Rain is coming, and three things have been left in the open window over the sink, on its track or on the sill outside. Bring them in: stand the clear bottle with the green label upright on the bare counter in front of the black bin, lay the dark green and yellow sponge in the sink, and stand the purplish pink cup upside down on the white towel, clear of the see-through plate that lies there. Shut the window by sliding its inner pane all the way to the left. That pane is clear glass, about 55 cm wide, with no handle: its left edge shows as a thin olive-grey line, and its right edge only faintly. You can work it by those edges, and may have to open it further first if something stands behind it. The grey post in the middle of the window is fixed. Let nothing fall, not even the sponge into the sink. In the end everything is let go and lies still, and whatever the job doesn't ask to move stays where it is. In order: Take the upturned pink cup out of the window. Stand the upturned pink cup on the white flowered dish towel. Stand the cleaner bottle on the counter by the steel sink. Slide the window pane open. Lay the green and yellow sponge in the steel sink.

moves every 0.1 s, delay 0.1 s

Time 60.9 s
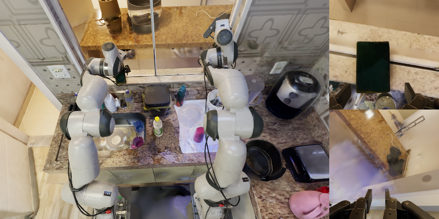C558 R585684501522556580559427535026e563661332 L416750480496595530597497524089e416675340

R495499505 L489507504498497503500
R495499505 L491506504498497502500
R495499505 L494504504
R495499505 L497502503
R495499505
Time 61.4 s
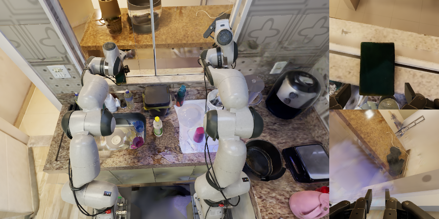C558 R585684501522556580560427535026e563661332 L414751481493596528596500527089e416677342

R495499505
R495499505 L499498499
R495499505 L499499498
R495499505 L500499498
R495499505 L501500498
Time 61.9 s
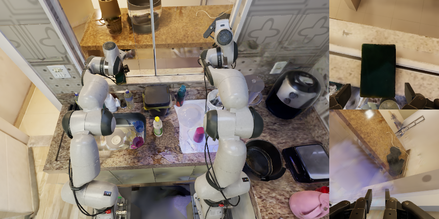C558 R585684501522556580560427535026e563661332 L413751481492596528596500527089e416677343

R495499505 L502500498
R495499505 L502500498
R495499505 L502500498
R495499505 L501500498
R495499505 L500500498
R495499505 L500500498
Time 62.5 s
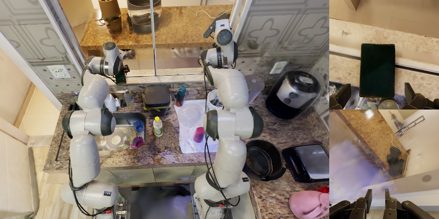C558 R585684501522556580560428535026e563661332 L413751481493596528596500527089e416678343

R495499505 L500500498
R495499505 L500500498
R495499505 L500500498
R495499505 L497508501
R495499505 L494516504
R495499505 L494522506
R495499505 L495524510
R495499505 L497523513
R495499505 L499520514503502500500
R495499505 L500516514503502500500
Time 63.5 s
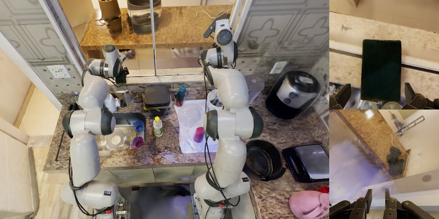C558 R585684501522556580560428535026e563661332 L411758481492596526596500528089e415679344

R495499505 L500513513503502500500
R495499505 L500510512503502500500
R495499505 L500510513503502500500
R495499505 L500510513503502500500
R495499505 L499512513503502500500
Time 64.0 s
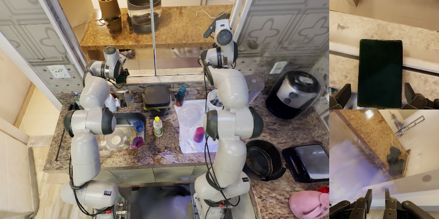C558 R585684501522556580560428535026e563661332 L411762482492596526596500528089e415681345

R495499505 L499509513503502500500
R495499505 L500507512503502500500
R495499505 L500504511503502500500
R495499505 L500503511503502500500
R495499505 L500503511503502500500
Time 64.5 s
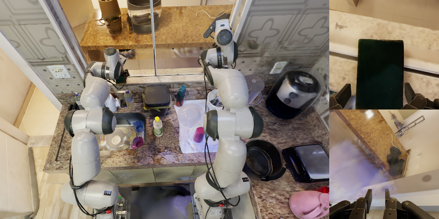C558 R585684501522556580560428535026e563661332 L411764482492596526596500528089e415682346

R495499505 L500503511503502500500
R495499505 L500503509
R495499505 L500502507
R495499505 L501501505
R495499505 L501499503
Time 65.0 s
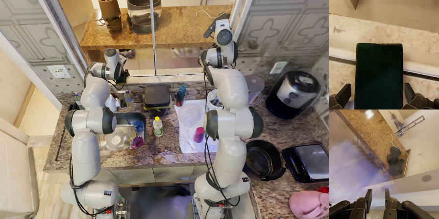C558 R585684501522556580560428535026e563661332 L411765484492596528596500526089e415682347

R495499505 L501498502
R495499505 L501499501
R495499505
R495499505
R495499505
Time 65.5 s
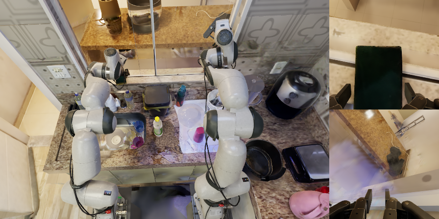C558 R585684501522556580560428535026e563661332 L411764485492595529597500526089e415683347

R495499505
R495499505
R495499505
R495499505 L501500499499500500460
R495499505 L500499499499500500460
R495499505 L500500499499500500460
R495499505 L500500498499500500460
R495499505 L500501498499500500460
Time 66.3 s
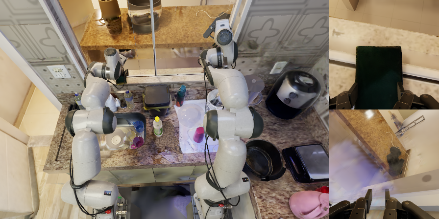C558 R585684501522556580560428535026e563661332 L411764486493595529597499526065e415683347

R495499505 L500501498499500500460
R495499505 L500501498499500500460
R495499505
R495499505
R495499505
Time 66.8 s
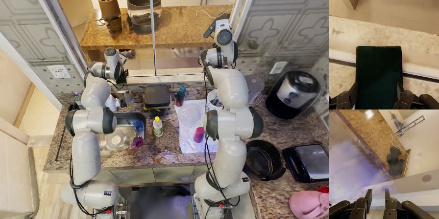C558 R585684501522556580560428535026e563661332 L411764485493596528597499526065e415683347

R495499505
R495499505 L500496500
R495499505 L500491500
R495499505 L500482499
R495499505 L500474499
R495499505 L500463497
R495499505 L499455494
